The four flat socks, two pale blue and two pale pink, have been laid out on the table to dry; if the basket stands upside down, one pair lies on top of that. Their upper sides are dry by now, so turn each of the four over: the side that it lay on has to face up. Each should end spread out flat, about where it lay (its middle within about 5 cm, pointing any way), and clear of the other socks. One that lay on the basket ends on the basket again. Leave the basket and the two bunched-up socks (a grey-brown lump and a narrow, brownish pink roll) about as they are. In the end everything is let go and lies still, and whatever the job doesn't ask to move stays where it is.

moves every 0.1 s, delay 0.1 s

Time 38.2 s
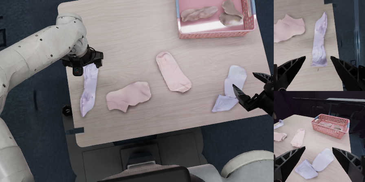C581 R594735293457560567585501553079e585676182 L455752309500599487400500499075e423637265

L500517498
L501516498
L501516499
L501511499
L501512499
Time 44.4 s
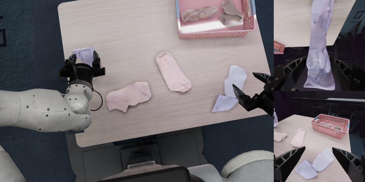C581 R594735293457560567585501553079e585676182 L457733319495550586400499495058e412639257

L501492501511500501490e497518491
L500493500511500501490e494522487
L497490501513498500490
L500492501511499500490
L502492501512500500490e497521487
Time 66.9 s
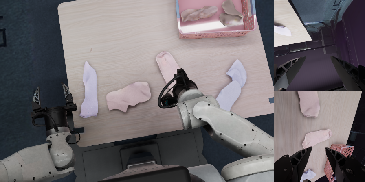C581 R543740295499588547472455585040e609672223 L426738290472523593405480477075e398661214

R513484509498501493500e507490525
R512487508499501494500e505491520
R510490506499501496500e504493514
R506494504e503495508
R503497502e501497504
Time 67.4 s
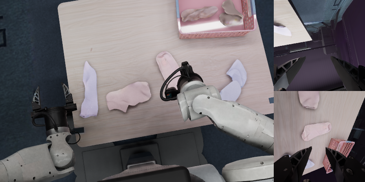C581 R547735297506589545471459586040e611669231 L426738290472523593405480477075e398661214

hold
hold
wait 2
R500503501499500499500e498502503
R498510504497500498500e494506506
R495520510495499498500e487512511
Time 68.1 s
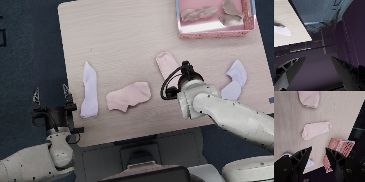C581 R547737297507590542470462587040e609670233 L426738290472523593405480477075e398661214

R490527516494498498500e481516516
R485532519492497498500e475519522
R479532522491496498500e469519529
R475529526491495497500e464517535
R471524529491494496500e459513539
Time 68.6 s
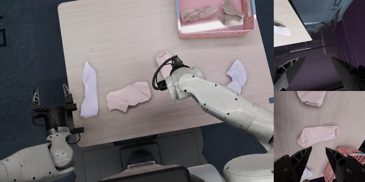C581 R540755306511596526460480590040e595677246 L426738290472523593405480477075e398661214

R469518532491493495500e457508541
R469511534492492495500e457502541
R472503534494492495500e459497539
R476497532496492495500e463493534
R480494528497493495500e468491529
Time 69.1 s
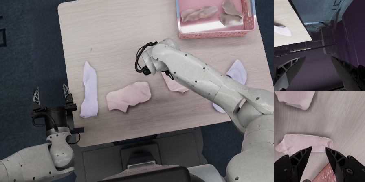C581 R530761318518597515448496585040e580678261 L426738290472523593405480477075e398661214

R485493523498495496500e475491522
R490494515500497497500e484494514
R495497507e493497506
R498499501
hold
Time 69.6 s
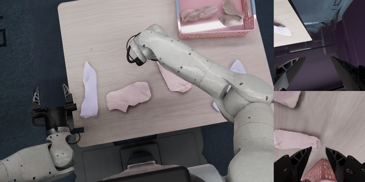C581 R526759325522596515444500583040e571676268 L426738290472523593405480477075e398661214

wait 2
R499506500
R500511501
R499513500
R499513498
R499512498e498498503
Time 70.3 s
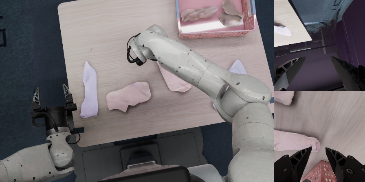C581 R526763325522596515444500583040e570676268 L426738290472523593405480477075e398661214

R499510498499499500500e499496504
R501506503
R500505503
R499507500
R499505500
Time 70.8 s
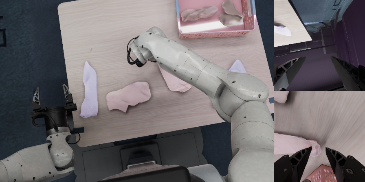C581 R526767325522596515444500583040e569676269 L426738290472523593405480477075e398661214

R499503499500499501460
R499502498500499501460
R500502498500500500474
R504505495498500499491
R503504496499500499492
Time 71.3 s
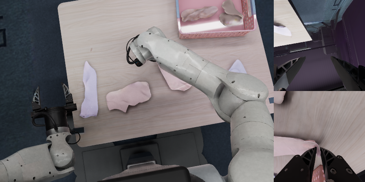C581 R526767326521597516443499582009e568676269 L426738290472523593405480477075e398661214

R502503497499500500492
R501502497499500500492
R501496498
R501489498
R500485501e509490508
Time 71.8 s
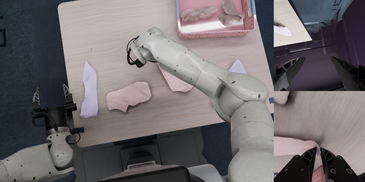C581 R526766324521597514443501582009e569675269 L426738290472523593405480477075e398661214

R499485504e508489509
R500487509
R500493507
R500497504
R499497504
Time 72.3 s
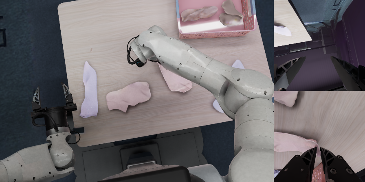C581 R526763324521597514443501582009e571673271 L426738290472523593405480477075e398661214

R499497504
R499497504
R499498503
R499498502
hold
hold
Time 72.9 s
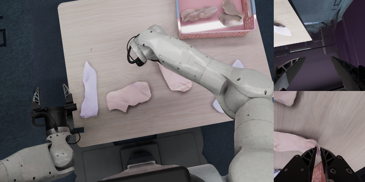C581 R526762325521597514443500582009e572673271 L426738290472523593405480477075e398661214

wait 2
R499501500501500501492e501501499
R498503501503500503492e505502496
R496506501505500506492e510504492
R495507501508499508492e516506488
R495506501510499510492e521506484
